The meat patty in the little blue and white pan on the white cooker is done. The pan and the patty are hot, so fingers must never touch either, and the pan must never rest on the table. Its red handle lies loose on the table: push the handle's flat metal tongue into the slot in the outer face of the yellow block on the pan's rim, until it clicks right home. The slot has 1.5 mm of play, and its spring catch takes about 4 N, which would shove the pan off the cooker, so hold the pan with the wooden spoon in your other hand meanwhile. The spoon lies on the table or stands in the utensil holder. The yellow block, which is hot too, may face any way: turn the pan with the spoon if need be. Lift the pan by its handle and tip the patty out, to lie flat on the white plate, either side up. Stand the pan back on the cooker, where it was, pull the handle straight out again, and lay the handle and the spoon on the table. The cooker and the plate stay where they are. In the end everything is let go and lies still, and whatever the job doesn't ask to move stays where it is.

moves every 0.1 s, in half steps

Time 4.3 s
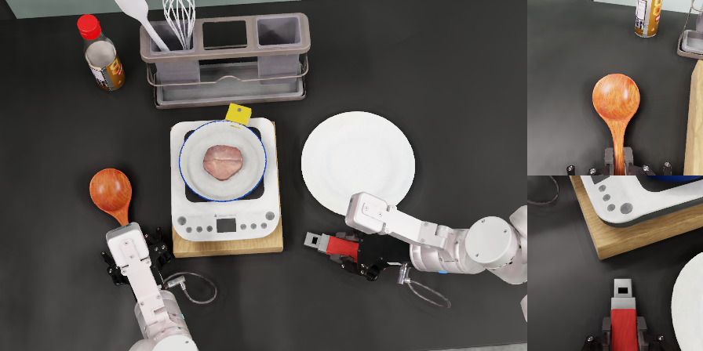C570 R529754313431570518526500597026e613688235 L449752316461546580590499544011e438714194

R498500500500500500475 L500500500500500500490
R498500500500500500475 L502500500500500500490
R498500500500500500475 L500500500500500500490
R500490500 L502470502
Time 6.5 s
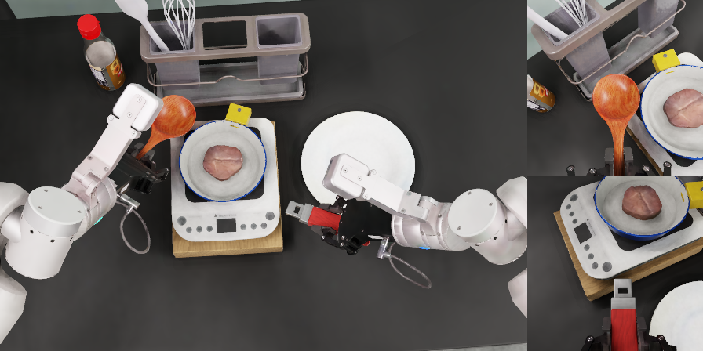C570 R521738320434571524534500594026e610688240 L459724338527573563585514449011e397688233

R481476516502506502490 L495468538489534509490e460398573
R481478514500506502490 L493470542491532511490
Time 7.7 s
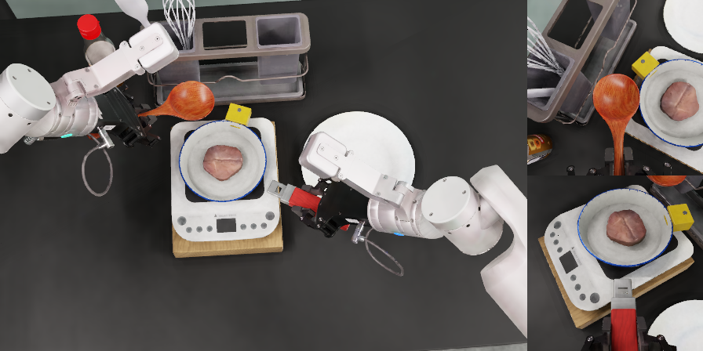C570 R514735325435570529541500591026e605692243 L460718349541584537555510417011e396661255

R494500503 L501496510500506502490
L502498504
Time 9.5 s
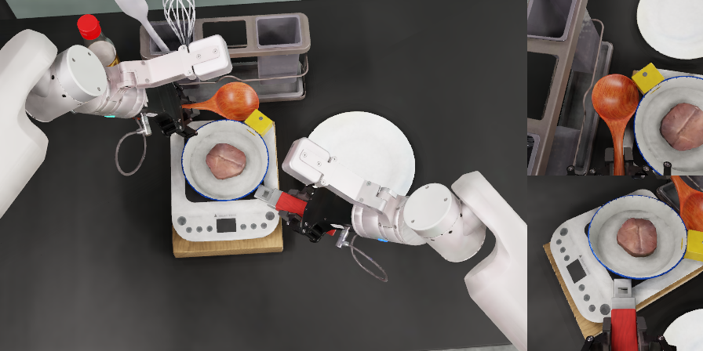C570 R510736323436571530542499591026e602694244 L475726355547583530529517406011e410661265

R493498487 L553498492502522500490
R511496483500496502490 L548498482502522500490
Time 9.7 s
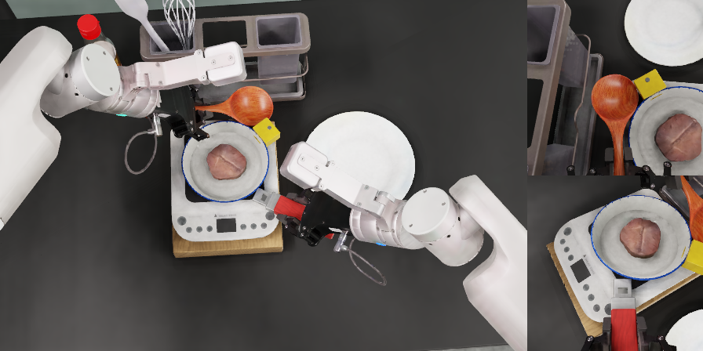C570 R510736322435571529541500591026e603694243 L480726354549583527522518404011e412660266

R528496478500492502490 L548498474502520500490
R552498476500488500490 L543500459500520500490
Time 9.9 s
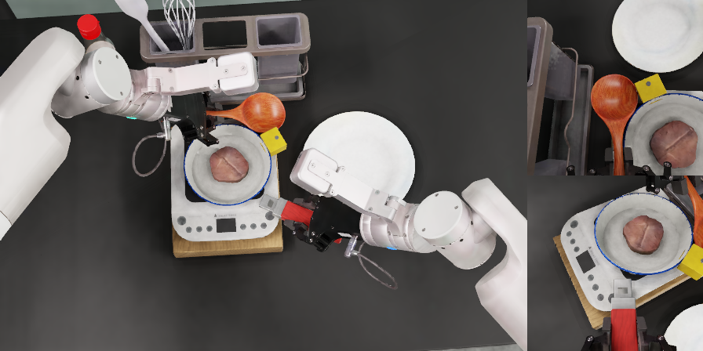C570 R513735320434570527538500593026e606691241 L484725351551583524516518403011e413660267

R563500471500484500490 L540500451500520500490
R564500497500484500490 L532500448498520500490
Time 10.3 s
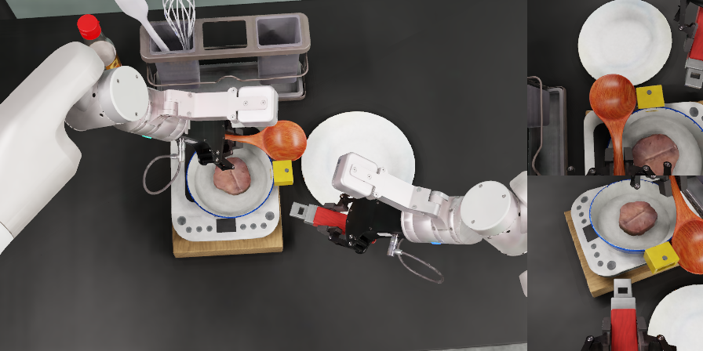C570 R524735319431570519526500596026e612685241 L491725342554583517503518402011e411660266

R549500538500486498490 L511502467498510500490
R532498529502492500490 L507502493
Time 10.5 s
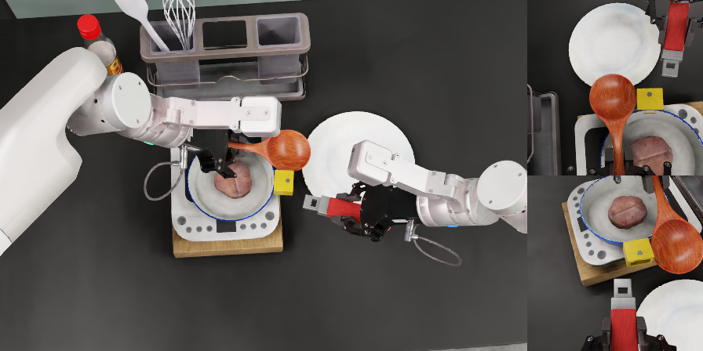C570 R527735322431570516522500597026e612684243 L491725340554583515501518402011e410660265

R513500511 L507502513
R500500500 L501474512
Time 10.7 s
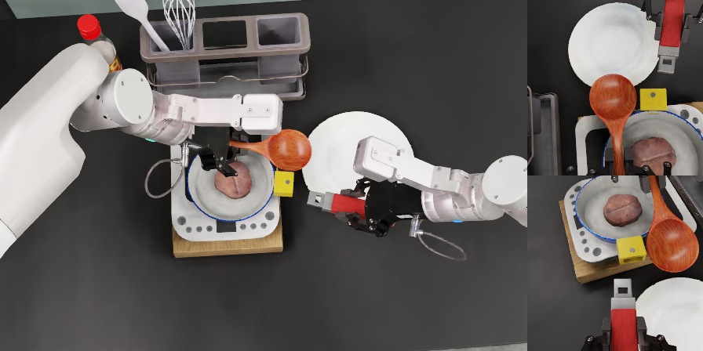C570 R529735324430570516522500598026e612683244 L492725340554583514500517401011e411660266

R498500500 L492442503500498500490
R496500500 L466440497500492496490
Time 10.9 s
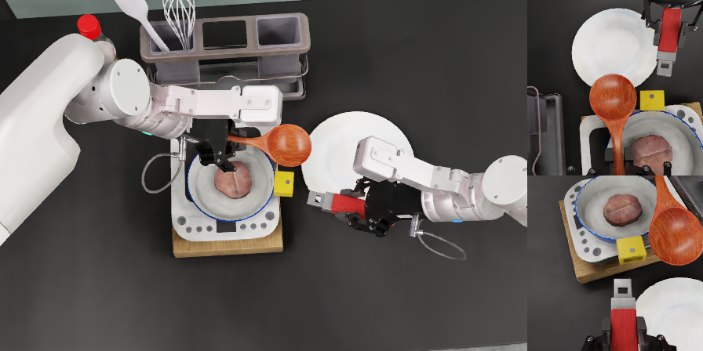C570 R529735324430570516522500598026e612683244 L492721340554583514500517401011e411658266

R496500500 L442456493500486494490
L446478494500488496490
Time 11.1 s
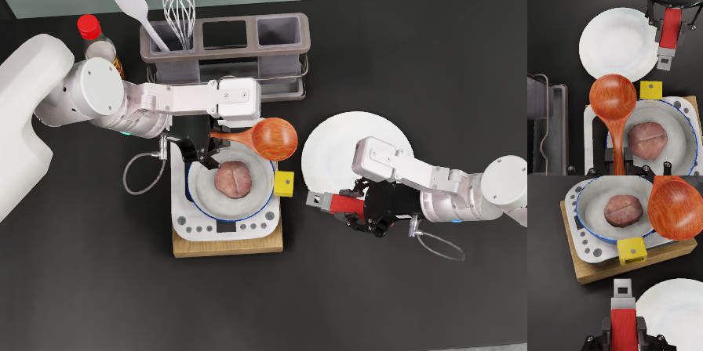C570 R529735324430570516521500598026e612684244 L485716340555582517506517402011e404657263

R498500502 L447488490500488494490
R496500502 L439496485498486494490
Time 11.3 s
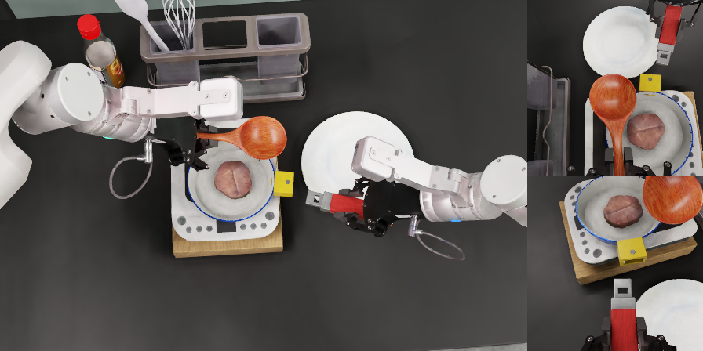C570 R528735324430570516521500598026e612684244 L482714339556581519508517402011e401657261

L429500486498484494490
L431502486498486494490e456516452
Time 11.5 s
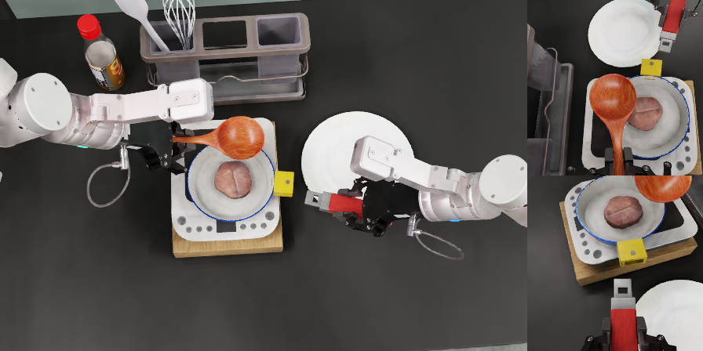C570 R528735324430570515521500598026e612684244 L475714338556580522514516402011e396657256

R498500500 L429506484498484494490e456518448
L431508484499484492490
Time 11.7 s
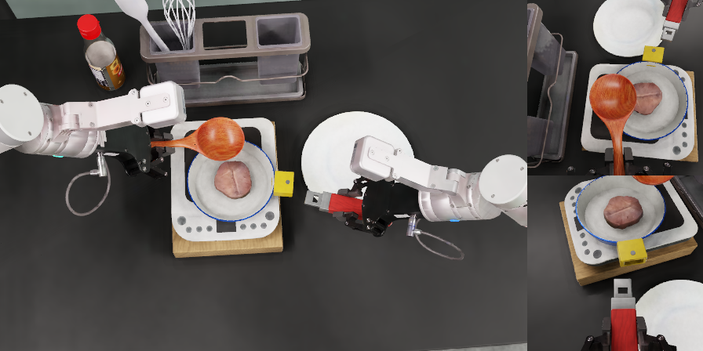C570 R528735324430570515521500598026e611684244 L466715336557578525521516403011e391659250

R496500500 L431510484499484492490
R496500502 L431514484498486494490
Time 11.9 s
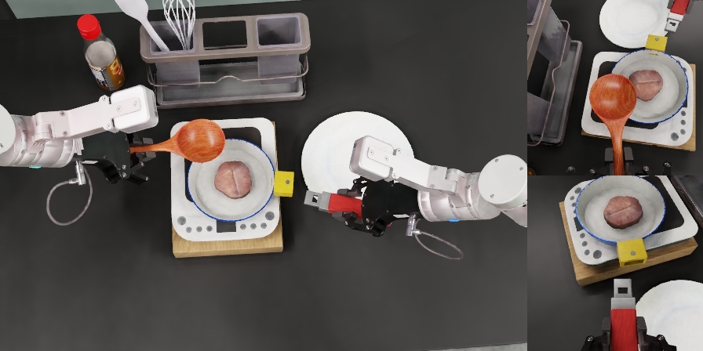C570 R528735324430570515521500598026e611684244 L461716335558577527525515404011e388660246

R496500502 L435514485498486496490
L461508491498492496490
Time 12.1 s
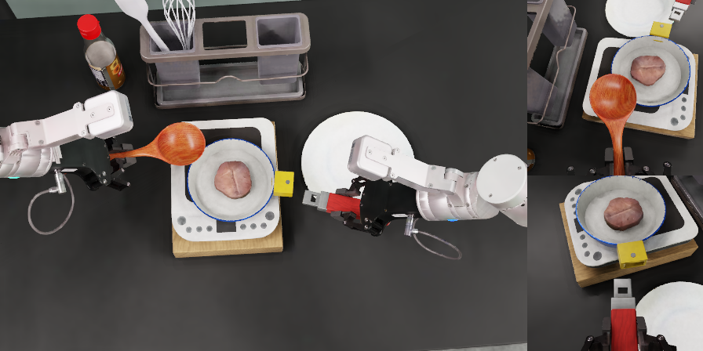C570 R527735324430570515521500598026e611684244 L454717333558576530531514406011e384660241

L470508494500494496490
L470510494500494496490
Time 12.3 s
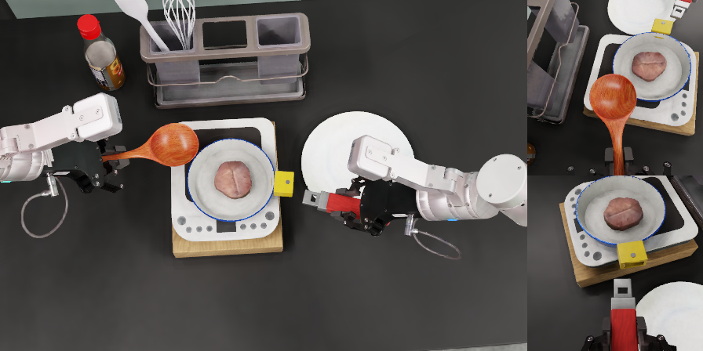C570 R527735324430570515521500598026e611684244 L451718333558575531532514406011e383660239

R498500500 L466512493498492498490
L474510494498494498490
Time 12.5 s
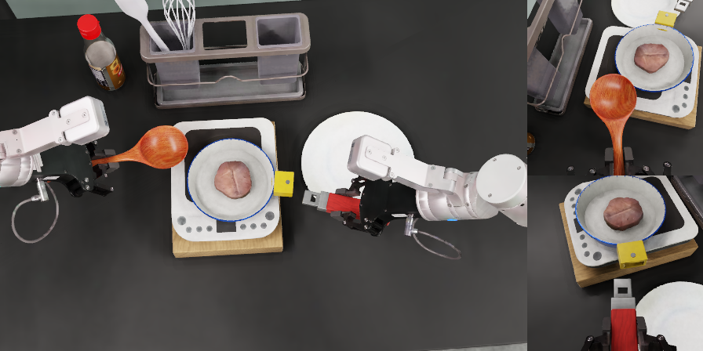C570 R527735324430570515521500598026e611684244 L449719332558575532534513407011e382660238

L480506494
L484506497500496498490
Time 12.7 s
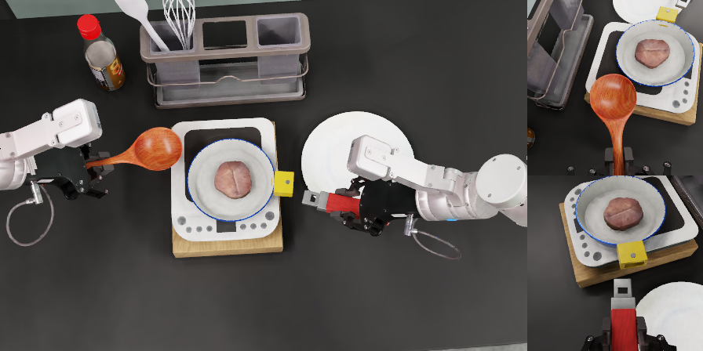C570 R527735324430570515521500598026e611684244 L446720332558575533536513407011e382660236

L486504497
L486506497500496498490
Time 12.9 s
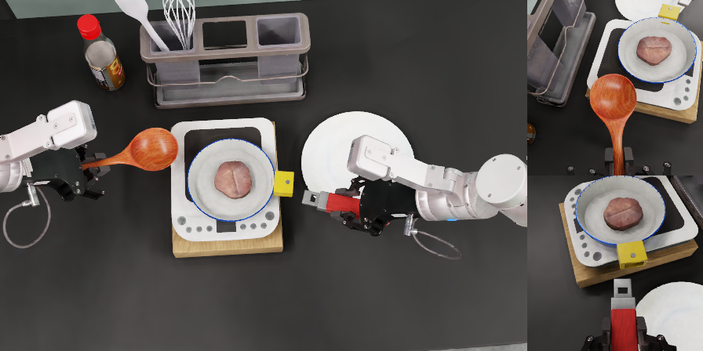C570 R527735324430570515521500598026e611684244 L445720331558574533537512408011e381660235

L486504497
L486504497
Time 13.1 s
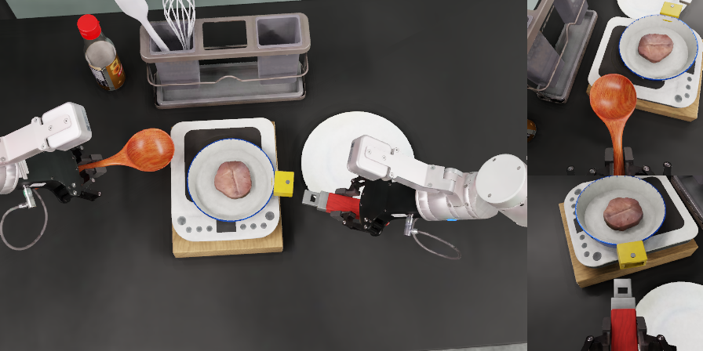C570 R527735324430570516521500598026e611684244 L444721331558574534538512408011e381660234

L492502497
hold
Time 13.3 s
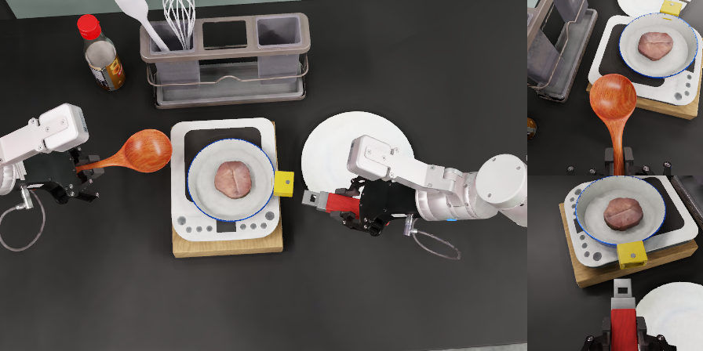C570 R527735324430570515521500598026e611684244 L443721331558574534538512408011e381660234

hold
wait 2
R497498514500490500490 L507508483498490500490
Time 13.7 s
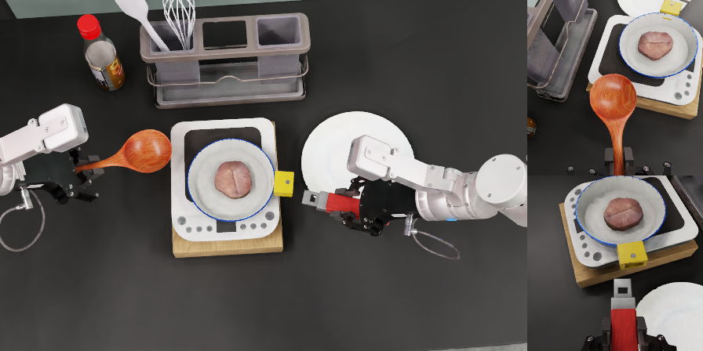C570 R527735324430570514520500598026e610684245 L443721331557574535539512409011e380660233

R496498528500478500490 L515518463498480500490
R497496538500478500490 L520526451496480502490
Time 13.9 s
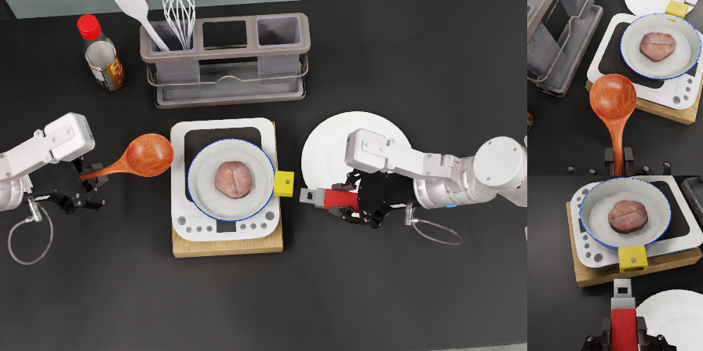C570 R526735327429570508511500599026e608684250 L445723327554574539547512412011e379660230

R499496536500480500490 L518528451496484502490
R496498522500488500490 L518524471498492500490
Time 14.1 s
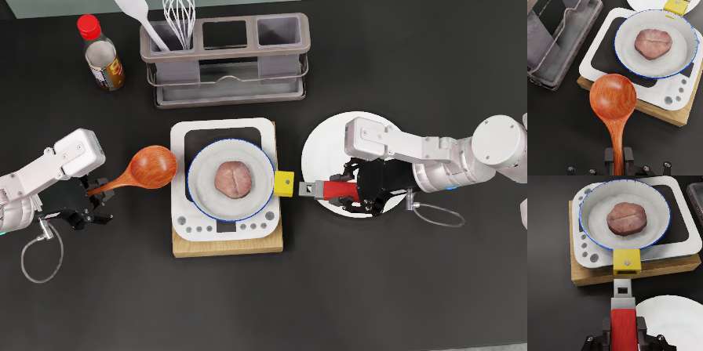C570 R526735330429570504505500600026e605683254 L447725324552575541551511415011e378661227

R495498512e499482518 L517526485
R494500502e507482509 L518516495
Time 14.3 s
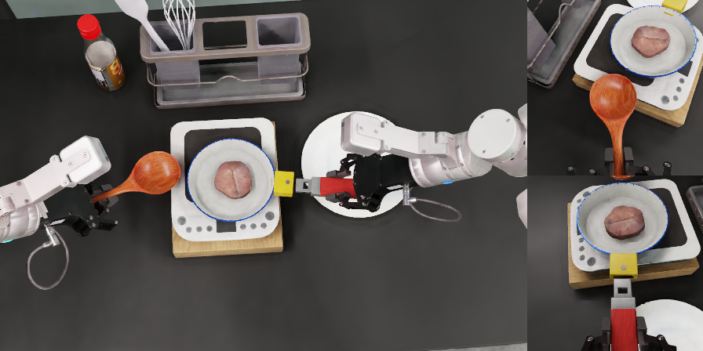C570 R525735330429570503504500600026e604682256 L448727323552575541552511415011e378661227

R498500502 L520510496
R492500501 L514504499
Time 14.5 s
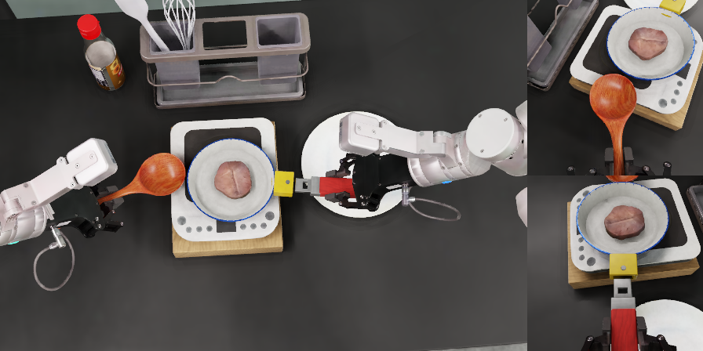C570 R524735330429570503504500600026e604681257 L449728323552575541551511415011e378662227

R486500501 L506504498
R482500501
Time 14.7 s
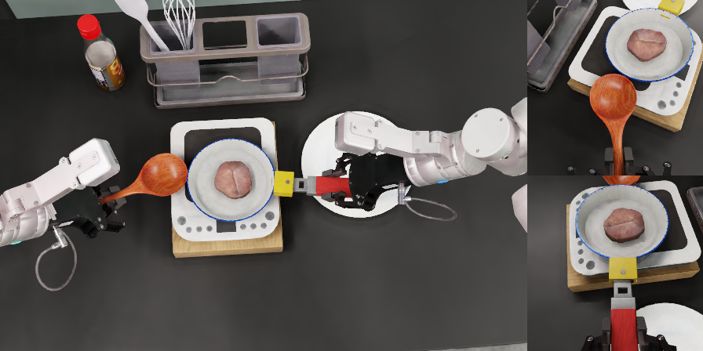C570 R523735331429570503504500600026e604681257 L450728323552575541551511415011e378662227

R482500501
R480498500e499490510
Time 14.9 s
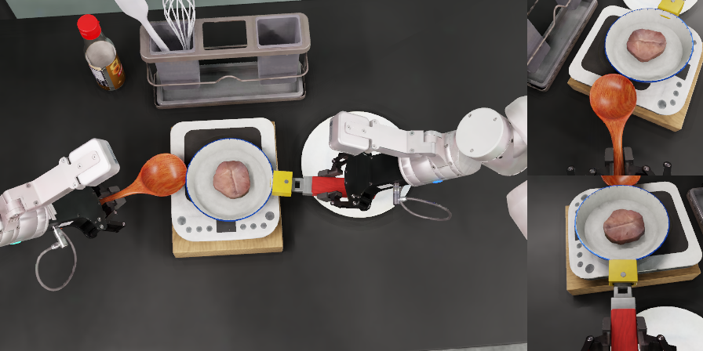C570 R522735331429570503505500600026e603681257 L450728323552575541551511415011e378662227

R480498500e501488510
R484498499 L504500498
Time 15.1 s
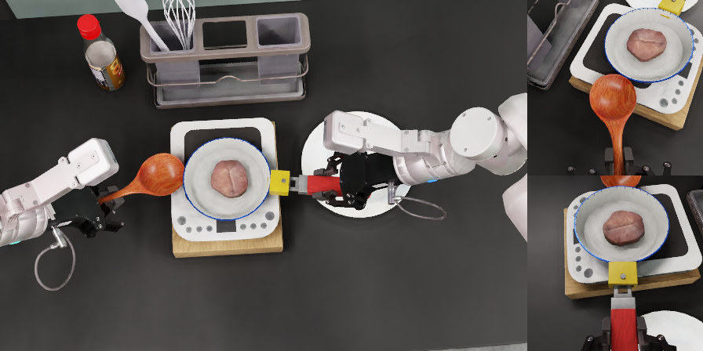C570 R520735331429571504505500600026e603680259 L449728323552575541552511415011e378662227

R482498499 L506498498
R482496499 L506498498
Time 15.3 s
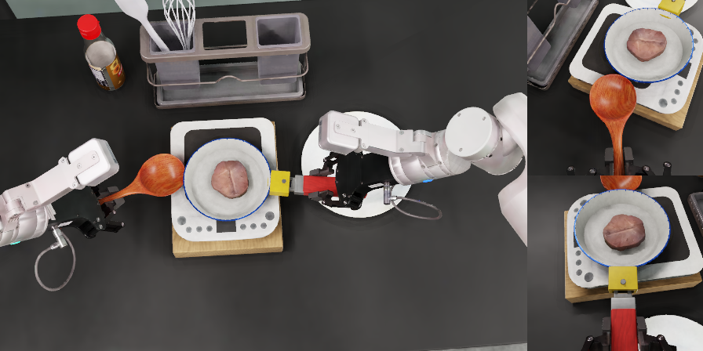C570 R519735331429571503505500600026e603680259 L449729323552575541552511415011e378662227

R482496499 L504498498
R488496499
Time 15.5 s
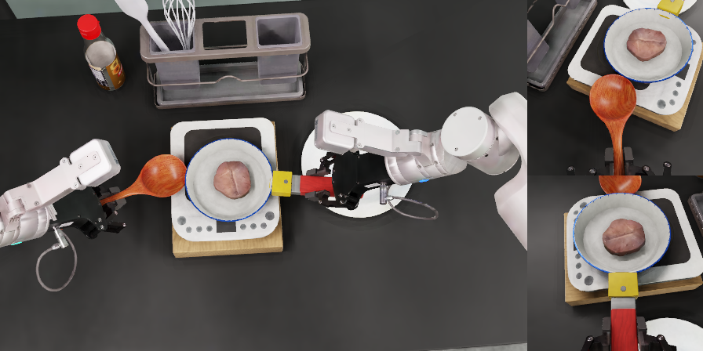C570 R518735331429571503505500600026e602680259 L450728322552575541551511415011e378662227

R490498499
R492498497
R492498497
R492498497
R492498497
R494498498
R494498498
R494498498
R494498498
R494498498
R494498498
R494498498
R494498498
R500474498 L490492501498498500490
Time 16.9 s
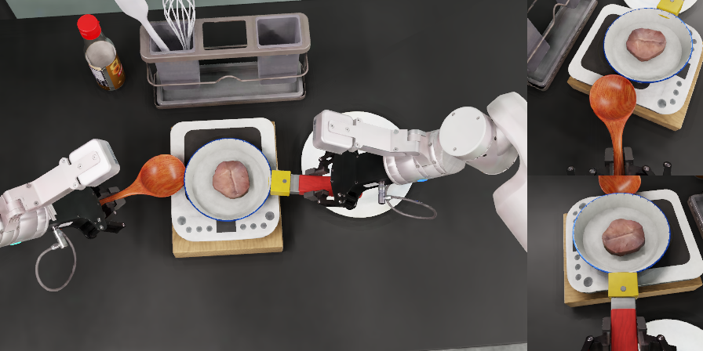C570 R517735331429571503505500600026e602680260 L449728322552575541551511415011e378662227

R506450500 L478484500
R529440512506498498490 L478478504496490500490
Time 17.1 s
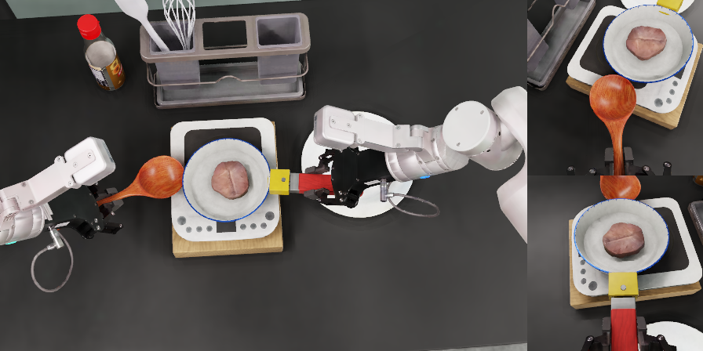C570 R518730331429570502504500600026e603678260 L449726322553575540552509415011e378661227

R550446522510498495490 L477480506492482499490
R566460529513500493490 L482484505490480501490
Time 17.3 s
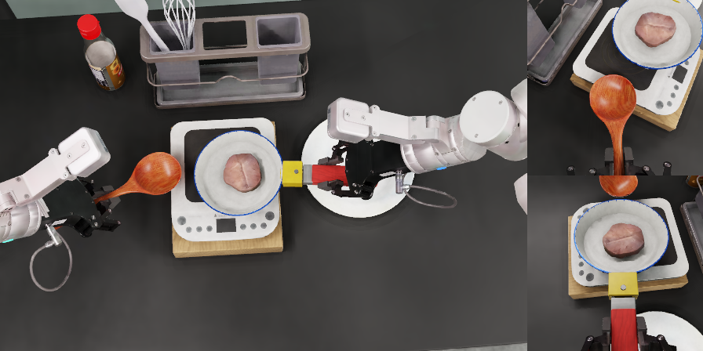C570 R521726332430572504503498600026e605676260 L448725322552576540556506417011e378661226

R569468534513500493490 L484486505490482501490
R566476529511500493490e526460498 L488486505492484501490
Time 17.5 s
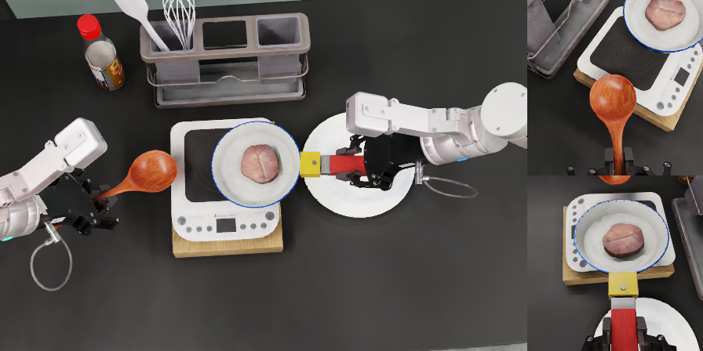C570 R529723335432573507502493600026e608673259 L448723322549577540562502421011e378661227

R568476532513500493490e526458496 L487486507492484501490
R572478532515500491490 L490486505490484501490
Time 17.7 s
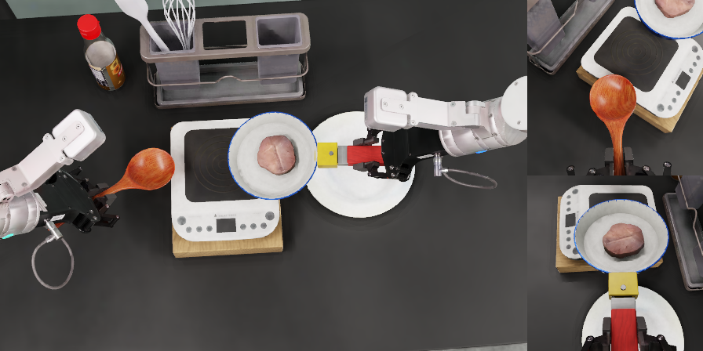C570 R535721338434574510501488599026e610669259 L447721322547579539565499424011e378661227

R568482530513502491490 L490488505492484501490
R570490528513502491490 L490488505492484501490
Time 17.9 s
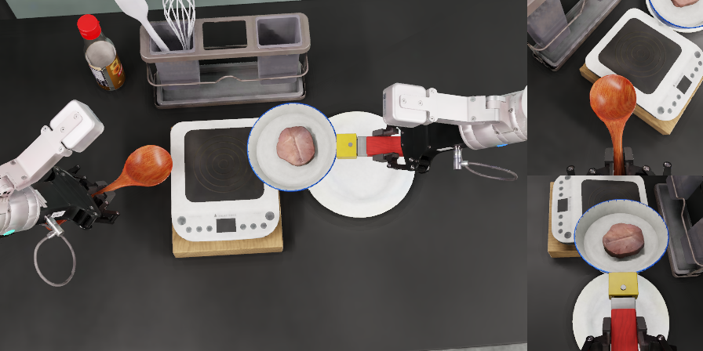C570 R540720340436576512500485599026e611668258 L447720322546579540568497427011e378661227

R574494528515500491490 L490488503490484501490
R572496528513500491490 L490490503492484501490
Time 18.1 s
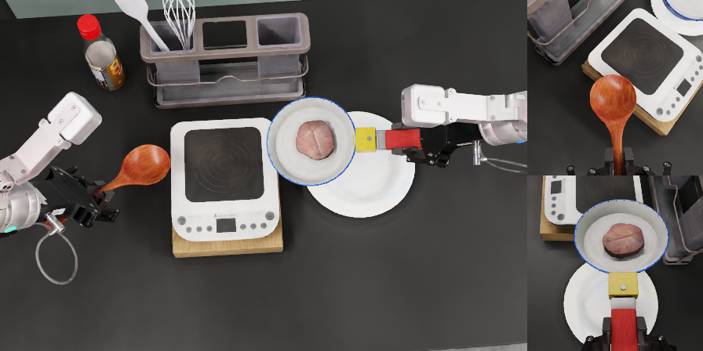C570 R548719343438577516499479598026e613666257 L447718322544581539573493432011e378661228

R570498528513500491490e515474493 L492488503492484499490
R574500528515500489490e517474491 L490490501490484499490
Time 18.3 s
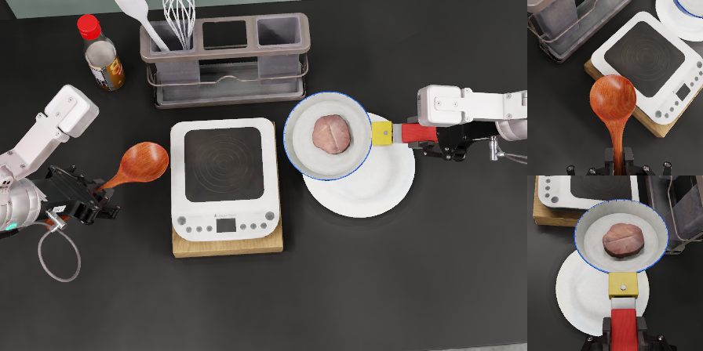C570 R554720345441578519497474596026e614664256 L447717322543582538576490436011e379662229

R574502526513502489490 L490490503490484501490
R570502526519502488490 L490488503488482501490
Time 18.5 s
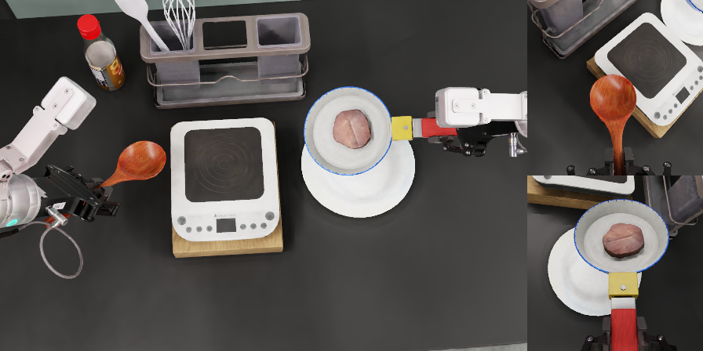C570 R559720347443579522496471596026e615663255 L447716322542583538579488439011e379662229

R568500524523500486490 L490484501488478501490e503488514
R547498510528500482490 L490484503486476501490e501482514
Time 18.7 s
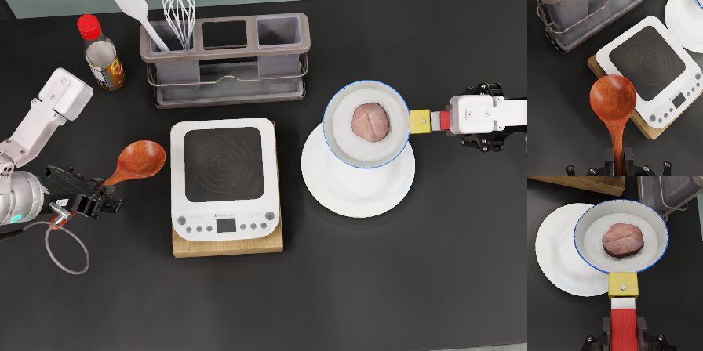C570 R565720350447580529494463593026e617662253 L448714322540584537583484446011e380662231

R522494500530502480490 L484482503486478503490
R503492488530500480490 L488484505490484501490
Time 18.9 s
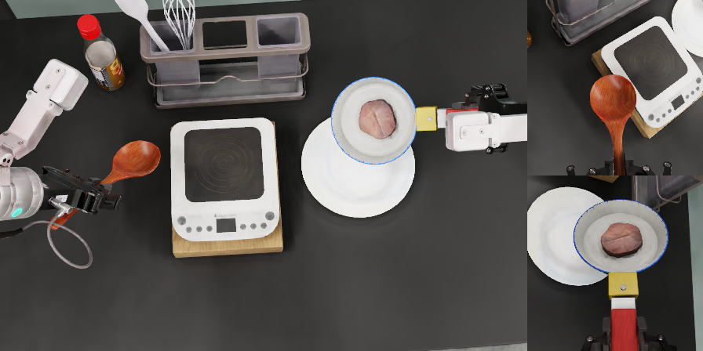C570 R567719350453579538492453588026e620660249 L448713321537586535586481453011e380661233

R499492486532500481490 L488488505494486502490
R497496484532500481490 L488496505496492502490e496474506
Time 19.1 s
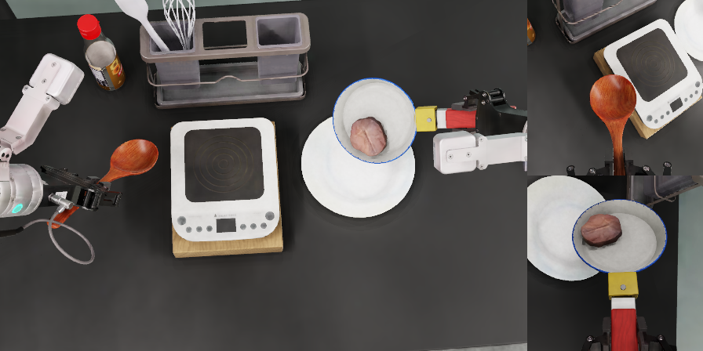C570 R567718350458577548489444582026e623659245 L448711321536587534588480458011e381661233

R495498482530500478490 L488500505e494468503
R494500481530500478490 L481500506
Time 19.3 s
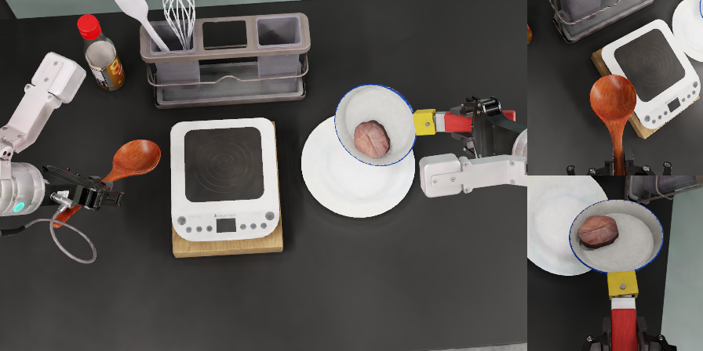C570 R566718348464575556484436575026e625658241 L448711321537587533588479458011e380657234

R492498479532498481490 L484500505
R492500475532498481490 L486502505
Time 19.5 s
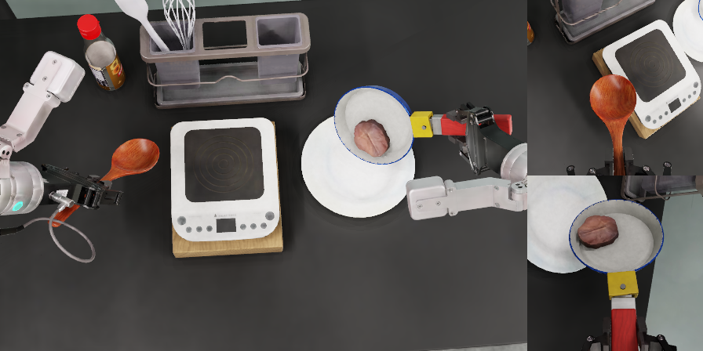C570 R565718346470568567478427564026e626656237 L448711321537587534588479458011e380657234

R492500475530500480490 L486504505e494478500
R490498475530500480490 L490504501e494472500
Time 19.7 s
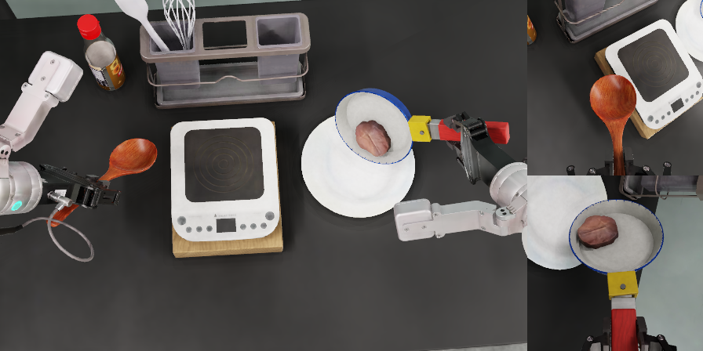C570 R564717344475562574472422556026e627656235 L447711322536587534589480458011e379655234

R490496475532500479490 L492500501
R488498473532500479490
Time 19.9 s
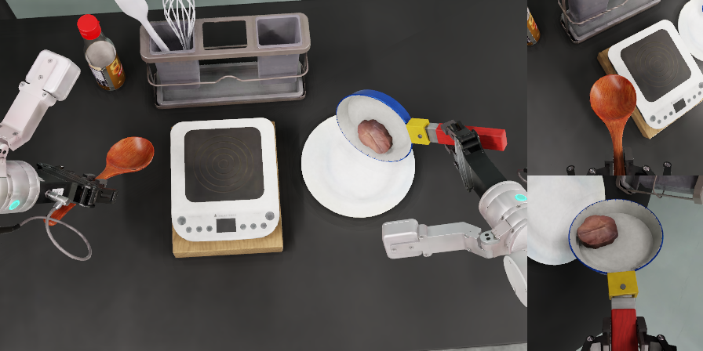C570 R562717342480554581466418546026e627656234 L446711322535587534589480459011e379654234

R486498471530500480490
R494500481517500489490
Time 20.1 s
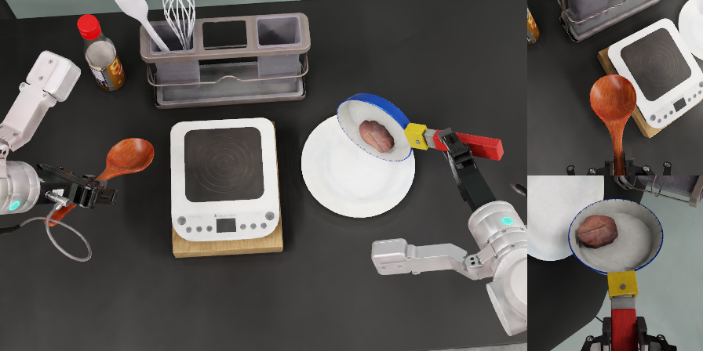C570 R561717339482548586461416539026e627657234 L446711322535587534589480459011e379654234

R493500485515500491490 Le496474502
R497494490521502488490 Le496472502
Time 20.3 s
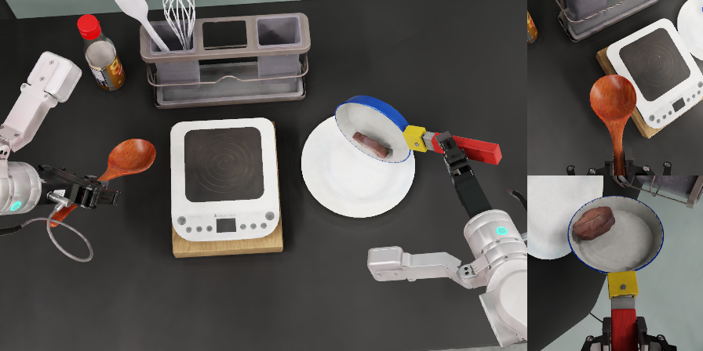C570 R561716338485543589458416533026e627658234 L446711322535587534589480459011e379652234

R491498485519500488490 L496496502
R495500490511500493490
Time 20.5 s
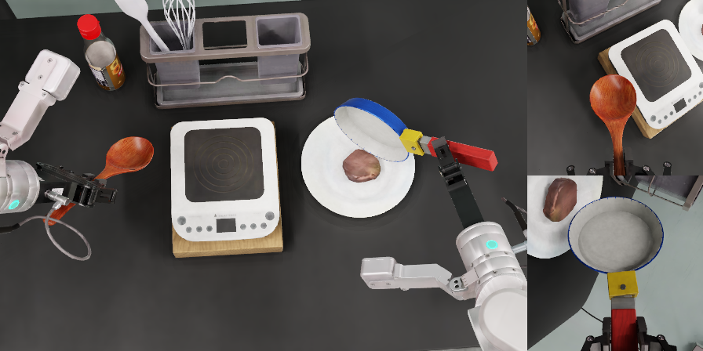C570 R559716337486539591455415529026e627659234 L446711322535587534589480459011e379651234

R499498492511500493490
R499494492517500489490
